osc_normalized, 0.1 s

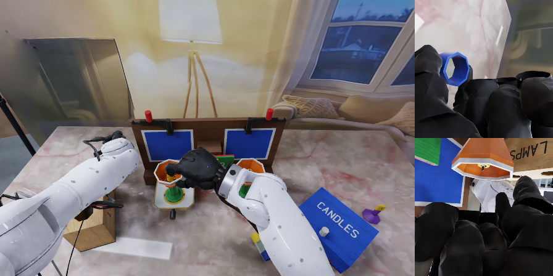R 428 91 230, -16 74 -65, -77 -50 -38, 9, tips -8 -140 175, -8 -161 177, -18 -134 104, -4 -136 98, 14 -135 95. L 633 383 74, -9 50 -86, 99 17 0, 29, tips 10 132 195, 9 174 184, 1 131 108, 14 131 99, 30 132 94. Camera 84 -9 723, 71 2 -70, 3 -100 0

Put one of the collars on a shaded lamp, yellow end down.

[0.000, 0.000, 0.000, 0.000, 0.000, 0.000, 0.77, 0.000, 0.000, 0.000, 0.000, 0.000, 0.000, 0.000, 0.000, 0.000, 0.000, 0.000, 0.000, 0.000, 0.000, 0.000, -0.002, -0.003, 0.037, 0.001, 0.004, 0.001, 1.00, 0.000, 0.000, 0.000, 0.000, 0.000, 0.000, 0.000, 0.000, 0.000, 0.000, 0.000, 0.000, 0.000, 0.000, 0.000]
